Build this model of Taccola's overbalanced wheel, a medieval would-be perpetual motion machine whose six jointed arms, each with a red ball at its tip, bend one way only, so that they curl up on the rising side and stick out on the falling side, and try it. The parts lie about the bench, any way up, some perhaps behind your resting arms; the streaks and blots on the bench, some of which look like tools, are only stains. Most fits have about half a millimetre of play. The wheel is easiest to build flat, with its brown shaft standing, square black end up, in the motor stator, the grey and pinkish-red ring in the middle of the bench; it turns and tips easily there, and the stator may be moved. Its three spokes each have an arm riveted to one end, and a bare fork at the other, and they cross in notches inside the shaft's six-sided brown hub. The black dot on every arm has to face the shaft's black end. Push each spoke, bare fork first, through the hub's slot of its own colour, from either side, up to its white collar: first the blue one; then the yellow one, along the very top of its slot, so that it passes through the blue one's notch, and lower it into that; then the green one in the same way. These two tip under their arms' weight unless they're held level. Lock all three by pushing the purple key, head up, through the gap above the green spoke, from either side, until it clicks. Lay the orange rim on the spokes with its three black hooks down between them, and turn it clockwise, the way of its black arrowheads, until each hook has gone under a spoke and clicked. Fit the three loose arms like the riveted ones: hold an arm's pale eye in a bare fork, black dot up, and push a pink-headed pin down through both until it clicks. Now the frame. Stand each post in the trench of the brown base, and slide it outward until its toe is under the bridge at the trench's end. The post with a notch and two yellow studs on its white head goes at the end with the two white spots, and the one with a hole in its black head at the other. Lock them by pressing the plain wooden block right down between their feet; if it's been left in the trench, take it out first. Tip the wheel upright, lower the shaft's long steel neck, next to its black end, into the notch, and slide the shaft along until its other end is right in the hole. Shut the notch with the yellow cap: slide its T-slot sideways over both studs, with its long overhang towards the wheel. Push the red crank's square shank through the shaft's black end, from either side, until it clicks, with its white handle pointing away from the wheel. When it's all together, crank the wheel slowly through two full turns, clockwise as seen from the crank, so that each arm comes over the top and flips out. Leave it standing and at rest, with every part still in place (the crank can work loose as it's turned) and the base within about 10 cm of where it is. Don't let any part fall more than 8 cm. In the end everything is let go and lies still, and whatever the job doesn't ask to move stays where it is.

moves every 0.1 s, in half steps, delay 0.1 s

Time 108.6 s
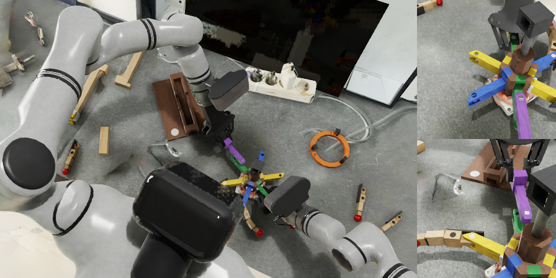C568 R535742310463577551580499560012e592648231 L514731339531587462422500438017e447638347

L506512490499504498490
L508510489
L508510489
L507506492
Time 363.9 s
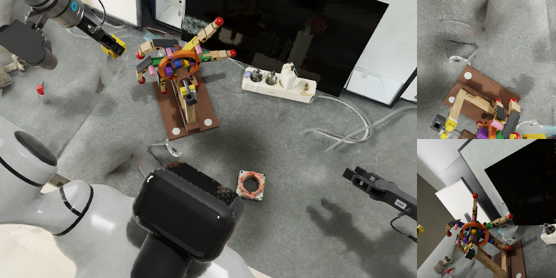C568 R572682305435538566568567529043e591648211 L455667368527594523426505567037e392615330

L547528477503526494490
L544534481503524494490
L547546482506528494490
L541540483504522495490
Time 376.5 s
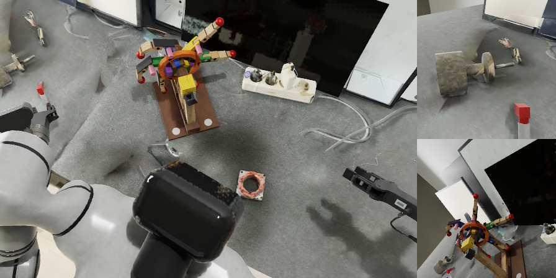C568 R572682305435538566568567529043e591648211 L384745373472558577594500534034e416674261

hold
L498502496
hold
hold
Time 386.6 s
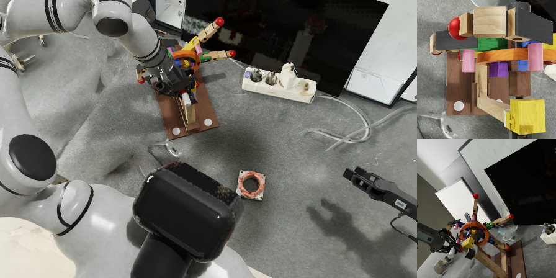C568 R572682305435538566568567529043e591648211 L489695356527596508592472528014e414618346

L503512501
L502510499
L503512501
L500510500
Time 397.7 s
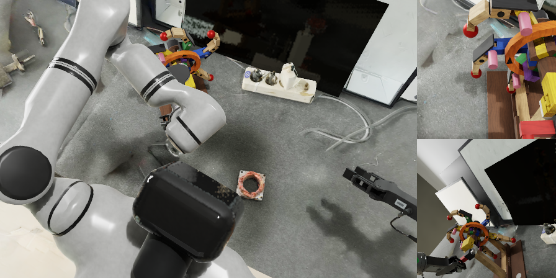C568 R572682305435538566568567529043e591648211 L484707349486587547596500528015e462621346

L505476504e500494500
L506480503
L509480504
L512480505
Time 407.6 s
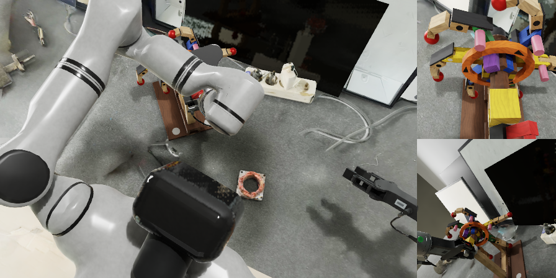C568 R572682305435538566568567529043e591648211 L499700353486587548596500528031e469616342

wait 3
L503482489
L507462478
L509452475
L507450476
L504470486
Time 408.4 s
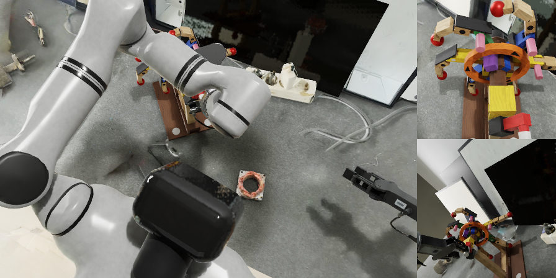C568 R572682305435538566568567529043e591648211 L500693349486587547596500528031e471613341

L502490499
hold
hold
hold
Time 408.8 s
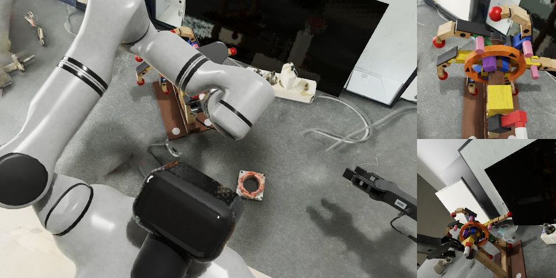C568 R572682305435538566568567529043e591648211 L500690348486587547596500528031e472611340

hold
hold
hold
hold
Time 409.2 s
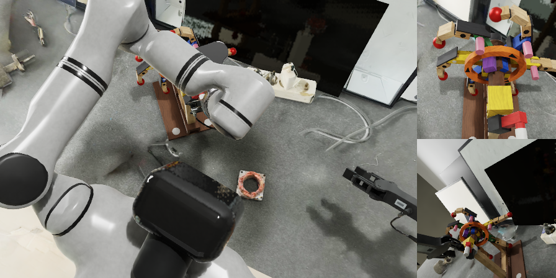C568 R572682305435538566568567529043e591648211 L500690348486587548596500528031e472611340

hold
hold
hold
hold
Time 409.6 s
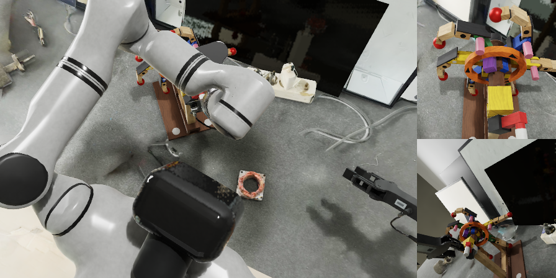C568 R572682305435538566568567529043e591648211 L500690348486587548596500528031e472611340

hold
hold
hold
hold
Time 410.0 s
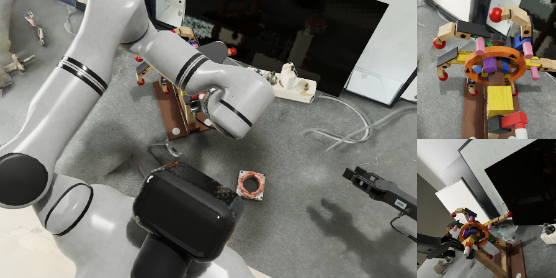C568 R572682305435538566568567529043e591648211 L500690348486587548596500528031e472611340

done
